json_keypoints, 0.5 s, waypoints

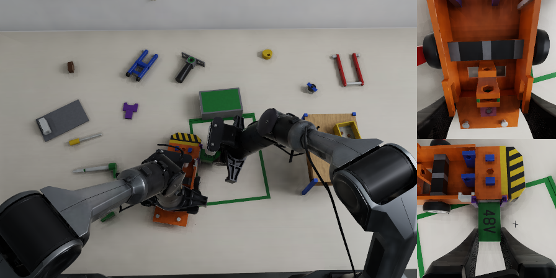R 320 -31 29, 6 50 -87, 99 -16 -2, 29. L 204 81 22, 0 0 -100, -19 -98 0, 80. Camera 3 3 850, 41 -1 -91, -2 -100 0
{"right": {"points": [312.2, -90.7, 132.5, 295.8, -26.9, 29.2, 344.0, -35.0, 28.2]}, "left": {"points": [204.6, 81.2, 141.7, 194.5, 32.3, 21.7, 213.9, 130.5, 21.8]}}

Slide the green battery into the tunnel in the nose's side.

{"right": {"points": [317.8, -90.3, 135.6, 310.5, -32.4, 30.3, 330.3, -34.8, 29.5]}, "left": {"points": [203.8, 80.9, 140.7, 196.6, 52.6, 20.7, 210.1, 109.6, 20.7]}}
